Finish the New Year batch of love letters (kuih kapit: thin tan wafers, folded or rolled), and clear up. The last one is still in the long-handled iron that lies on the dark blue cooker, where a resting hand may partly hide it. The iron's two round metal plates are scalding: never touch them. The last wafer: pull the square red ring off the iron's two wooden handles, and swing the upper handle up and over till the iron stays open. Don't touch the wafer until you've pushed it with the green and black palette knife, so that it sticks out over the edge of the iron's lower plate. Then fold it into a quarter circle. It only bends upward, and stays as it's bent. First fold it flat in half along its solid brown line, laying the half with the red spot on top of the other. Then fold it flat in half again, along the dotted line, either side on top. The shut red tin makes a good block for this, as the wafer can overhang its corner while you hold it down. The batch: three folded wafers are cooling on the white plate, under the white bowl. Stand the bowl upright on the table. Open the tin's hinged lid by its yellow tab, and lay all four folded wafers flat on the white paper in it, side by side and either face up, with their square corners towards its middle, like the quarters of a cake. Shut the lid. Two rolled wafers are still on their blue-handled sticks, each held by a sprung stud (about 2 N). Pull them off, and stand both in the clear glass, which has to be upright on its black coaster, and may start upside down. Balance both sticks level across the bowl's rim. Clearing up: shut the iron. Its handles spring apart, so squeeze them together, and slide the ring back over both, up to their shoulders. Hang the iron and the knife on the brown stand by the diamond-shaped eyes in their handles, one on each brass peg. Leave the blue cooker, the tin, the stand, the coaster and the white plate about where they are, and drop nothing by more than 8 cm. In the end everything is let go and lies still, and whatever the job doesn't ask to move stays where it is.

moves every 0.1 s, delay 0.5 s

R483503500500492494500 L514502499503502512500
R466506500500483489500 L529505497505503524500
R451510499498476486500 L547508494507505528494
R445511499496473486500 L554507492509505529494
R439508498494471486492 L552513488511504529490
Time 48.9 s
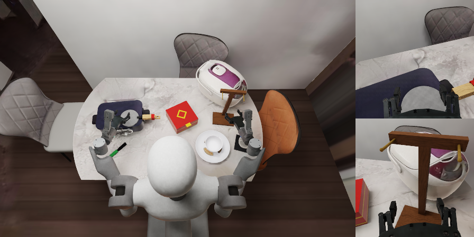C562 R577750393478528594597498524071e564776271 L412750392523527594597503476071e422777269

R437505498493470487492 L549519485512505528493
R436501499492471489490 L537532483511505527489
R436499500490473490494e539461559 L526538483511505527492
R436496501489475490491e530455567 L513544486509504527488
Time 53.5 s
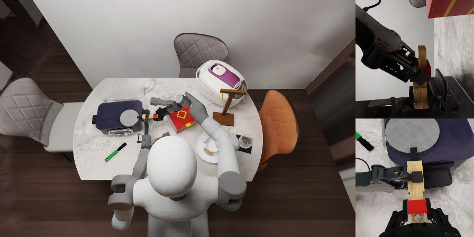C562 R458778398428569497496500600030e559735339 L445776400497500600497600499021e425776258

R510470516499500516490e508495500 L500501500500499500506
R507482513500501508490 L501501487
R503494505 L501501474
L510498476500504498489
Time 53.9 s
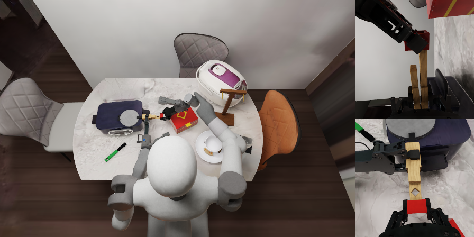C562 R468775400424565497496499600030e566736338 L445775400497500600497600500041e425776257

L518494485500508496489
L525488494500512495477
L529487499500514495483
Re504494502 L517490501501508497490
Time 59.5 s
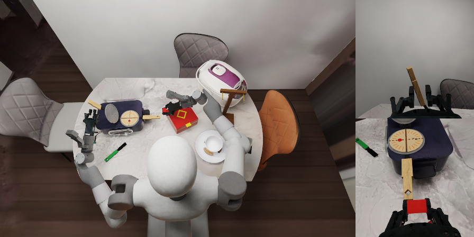C562 R471768404416555497496500600030e569733338 L376731384513468594597483480021e409770257

L536529473493513530506
L541530473495512531506
L547532474498511531507e507484470
L551533475501511531500e512486469
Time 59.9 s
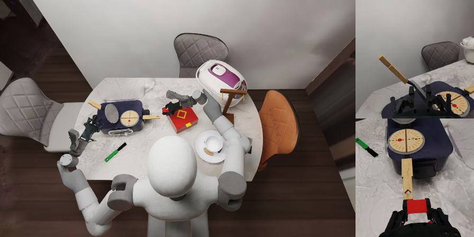C562 R471768404416555497496500600030e569733338 L383739375543495590590514458021e396759249

L554534478504511531505
L557532482506512529500
L556530487509513527506
L554527491512515525500
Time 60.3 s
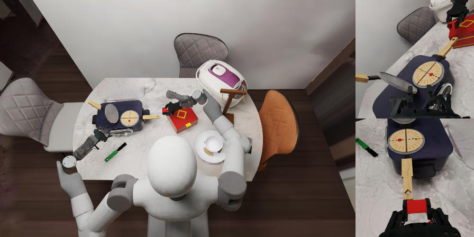C562 R471768404416555497496500600030e569733338 L397751364553524582567547443026e394752240

L547523495513518523505
L540521497513520522500
L528516501513521520505
L519513503512523519500
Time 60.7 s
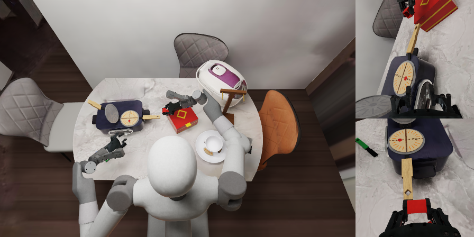C562 R471768404416555497496500600030e569733338 L417765356549541577529575441032e400750230

L505512504510524519505
L496510504509525519500e473501530
L484508503508526519505
L478506501506526519500
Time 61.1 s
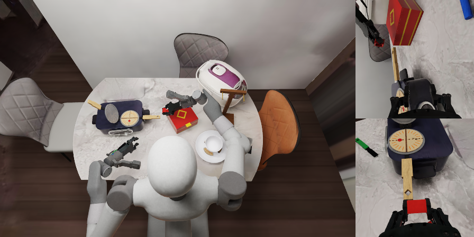C562 R471768404416555497496500600030e569733338 L434775354554544572486589456038e403752230

L469504500504526520500e447457533
L465502499503526520500e437427531
L457508491499528523500e444417533
L453509487497529525500e459422536
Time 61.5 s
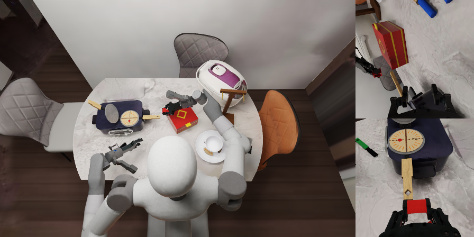C562 R471768404416555497496500600030e569733338 L436780355564551557450585481043e395753240

L450508486496528526500e472429535
L449507485496527527500e483443531
L455507484495524526500
L461508484494522524500
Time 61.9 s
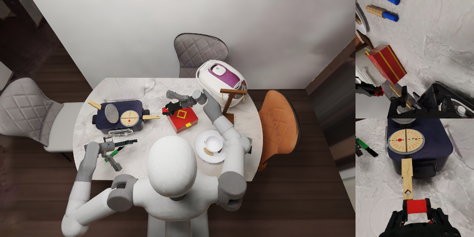C562 R471768404416555497496500600030e569733338 L423781355566567536426566512046e377735255

L468508486495520525500
L476510489493519525500
L489504490496512514500
L489502491498512517500
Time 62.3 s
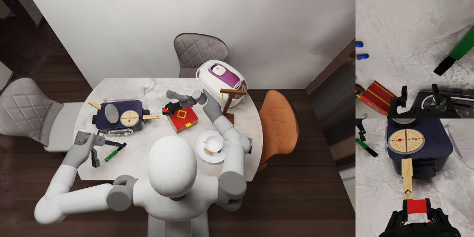C562 R471768404416555497496500600030e569733338 L405783350548587513417540538046e368714265

L488505490499516524500
L494502492498511516500e504469516
L501502494498504504500e503484509
L499501498
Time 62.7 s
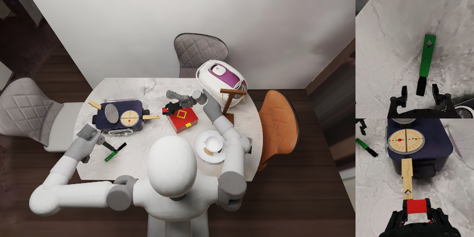C562 R471768404416555497496500600030e569733338 L392788344516599495421516559046e367704274

hold
hold
hold
L501509501
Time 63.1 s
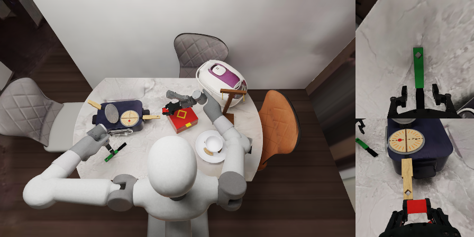C562 R471768404416555497496500600030e569733338 L389789342495600494428500569046e368696278

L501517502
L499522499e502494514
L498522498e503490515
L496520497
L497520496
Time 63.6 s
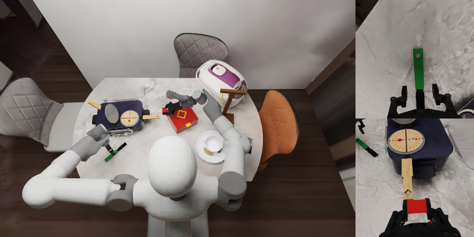C562 R471768404416555497496500600030e569733338 L389789342494600494428500569046e368694279

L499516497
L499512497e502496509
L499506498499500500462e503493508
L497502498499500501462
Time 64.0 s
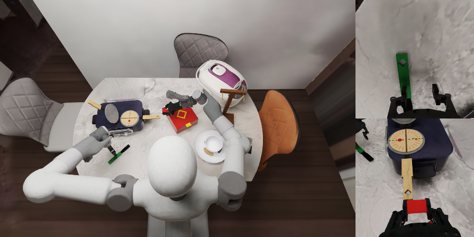C562 R471768404416555497496500600030e569733338 L389798343495600495428500570046e369693284

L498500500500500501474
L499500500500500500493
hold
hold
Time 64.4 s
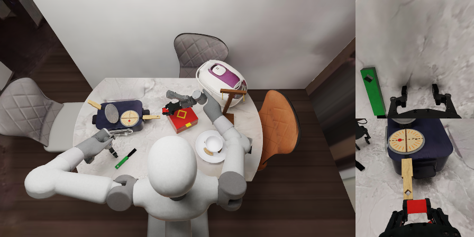C562 R471768404416555497496500600030e569733338 L389802342495600494428500570040e370693286

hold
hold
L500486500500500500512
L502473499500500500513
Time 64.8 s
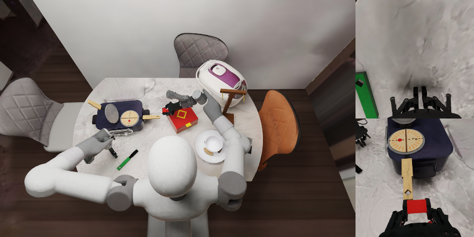C562 R471768404416555497496500600030e569733338 L389802342494600494428500570006e370692287

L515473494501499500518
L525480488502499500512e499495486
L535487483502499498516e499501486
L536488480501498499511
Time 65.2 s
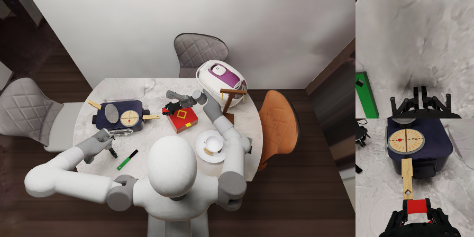C562 R471768404416555497496500600030e569733338 L389801342494600493428501570007e370692286

L540490479501498498515
L538490479502499500511
L521494487501500500507e504487503
L506498495e503491503
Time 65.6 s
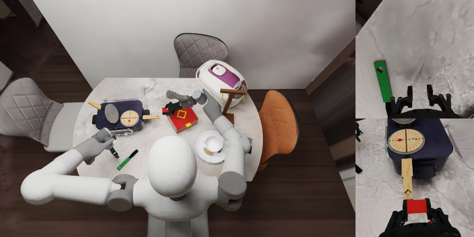C562 R471768404416555497496500600030e569733338 L396793338495600494427500568028e370690281

hold
hold
hold
L500508500
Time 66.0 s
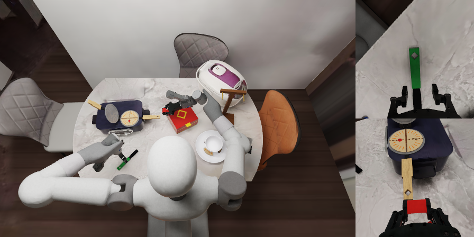C562 R471768404416555497496500600030e569733338 L410789330497600496425500566045e370688279

L500517501
L500521499e505491520
L499522497e506489521
L496521496
L498520497
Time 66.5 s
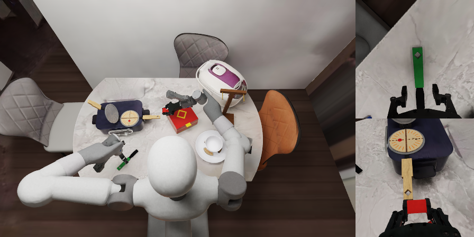C562 R471768404416555497496500600030e569733338 L411789330497600496425500566046e371685280

L499515498
L499511498
L499506499500499501462
L499502499500499501462
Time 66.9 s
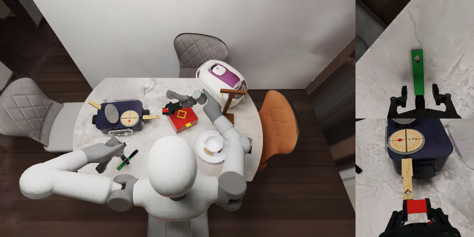C562 R471768404416555497496500600030e569733338 L411797330497600497425500566046e372684286

L500500499499500500474
L501500499499501500489
L500500500500500500489
L499500500500500500489
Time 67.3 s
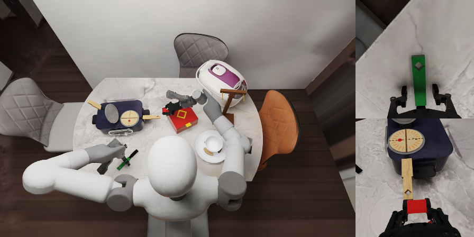C562 R471768404416555497496500600030e569733338 L410802330497600497424500566035e372686289

hold
hold
hold
L499485500
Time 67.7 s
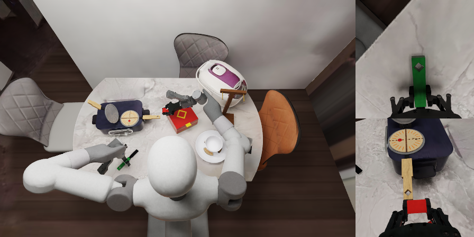C562 R471768404416555497496500600030e569733338 L411802329497600496425500566020e372686289

L500469500
L503468504502495494490
L504474505503491488490e502485469
L508480512503484481490e503486473
L508483519503480478490
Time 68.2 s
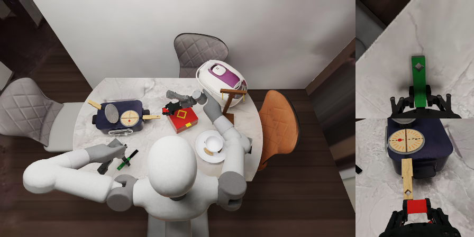C562 R471768404416555497496500600030e569733338 L410800329496600495424501566020e372685287

L513483526503478477490
L516481530502477477490
L519479535501477477490
L520479538500477477490
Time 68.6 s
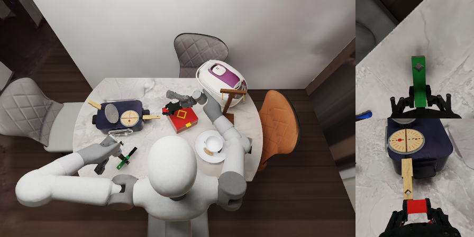C562 R471768404416555497496500600030e569733338 L413791329510599496419511558020e372682278

L522478541500477478490
L522477542499476478490
L521477542498477477490
L520477542498477477490
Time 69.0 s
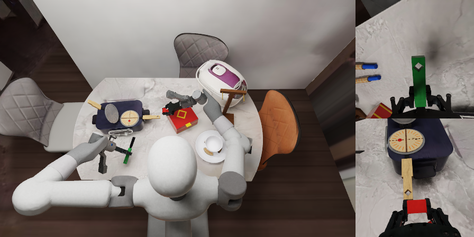C562 R471768404416555497496500600030e569733338 L420783340543590506413539531020e371683273

L518477542497477478490
L516478540496477478490
L513478540496477476490
L511479538496478476490
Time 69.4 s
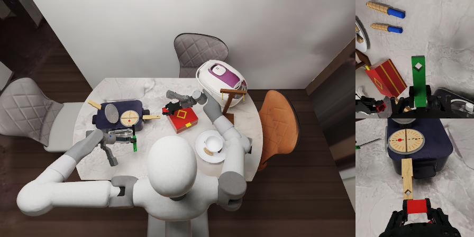C562 R471768404416555497496500600030e569733338 L430773356565572524426567501020e369692273

L507478536496477476490
L504477535496477476490e503525500
L501480530496479477490
L499481528496479476490
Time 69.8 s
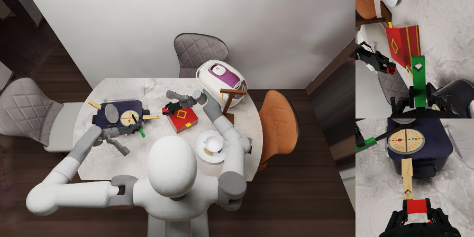C562 R471768404416555497496500600030e569733338 L438762375574548547460588473021e367707273

L494483526496479476490
L491484523496479476490
L486485520496479475490
L485487518496479475490
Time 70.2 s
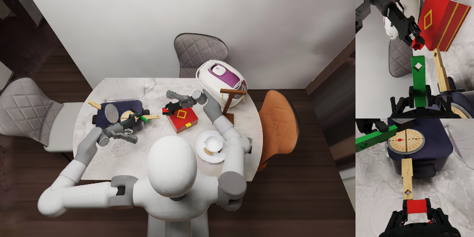C562 R471768404416555497496500600030e569733338 L439754390567527569503592460021e369721272

L481489517496479475490
L480489515497480475490
L477488514497480475490e524541502
L477489514497480474490e528543506
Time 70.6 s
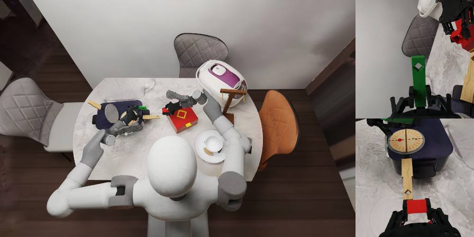C562 R471768404416555497496500600030e569733338 L435748400551514585542582461021e371730271

L477490514497481473490
L479492514496482473490
L485497513496485472490
L491501512496489470490
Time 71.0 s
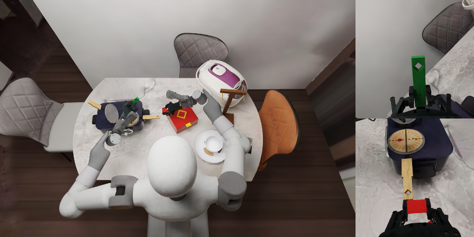C562 R471768404416555497496500600030e569733338 L424744408523506597581554478021e379745272

L494512507498494482490
L497517503500498495490
L500516500e507505495
L501508499e506504497
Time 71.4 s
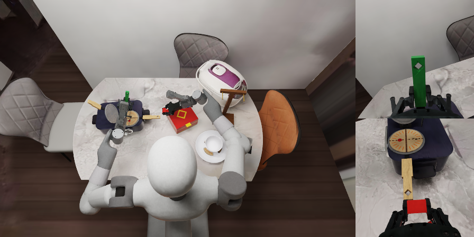C562 R471768404416555497496500600030e569733338 L416743413501509600597522497021e389758275

hold
hold
hold
hold
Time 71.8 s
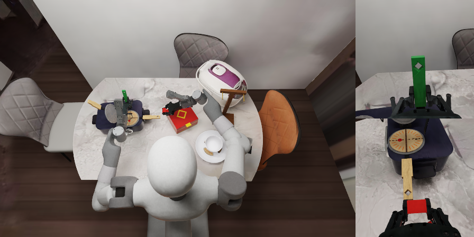C562 R471768404416555497496500600030e569733338 L414747416496512599600502504021e397765278

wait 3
L500502501
L500505501
L500506501
L501507501
L501507501
L500508500
L500508500
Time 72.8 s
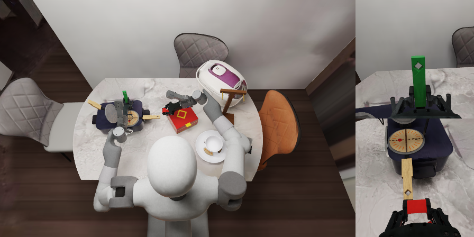C562 R471768404416555497496500600030e569733338 L414748415496513599600502504021e399766277

L500508500
L500507500
L500509500
L500500500500500500490
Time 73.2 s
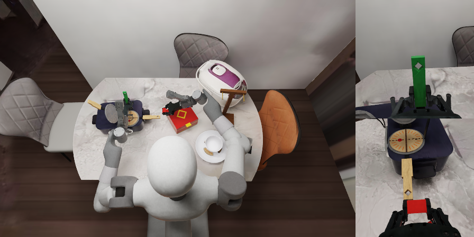C562 R471768404416555497496500600030e569733338 L414751416496512599600502504021e399767277

hold
hold
hold
L500501499
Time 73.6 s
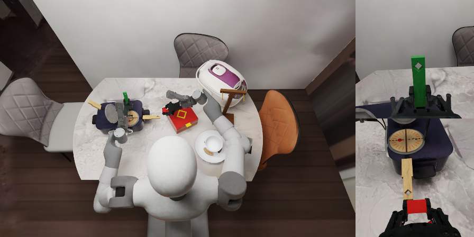C562 R471768404416555497496500600030e569733338 L414751416496511599600502504021e399767276

L500501497
L500500493
L500500489
L500501486
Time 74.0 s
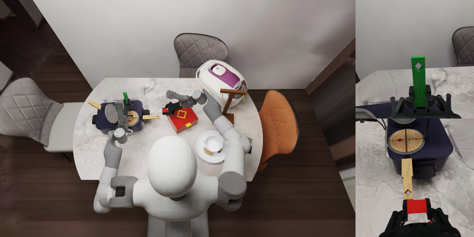C562 R471768404416555497496500600030e569733338 L414751416496511599600502504021e399767276

L501501485
L501500485
L501500484
L500500490
L500500492
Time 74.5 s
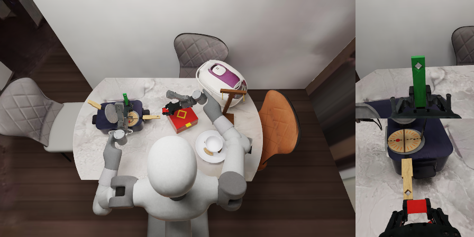C562 R471768404416555497496500600030e569733338 L414752412496512599600502504021e398766272

L500500491
L500500493
L499500495
L499500496
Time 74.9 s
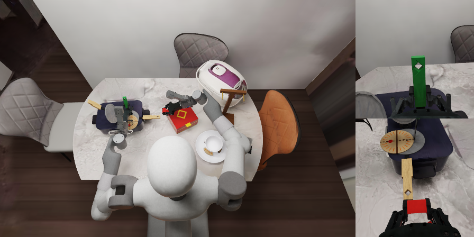C562 R471768404416555497496500600030e569733338 L415752407496512599600502504021e398766267

L500494499
L500488501
L500489502
L499493501
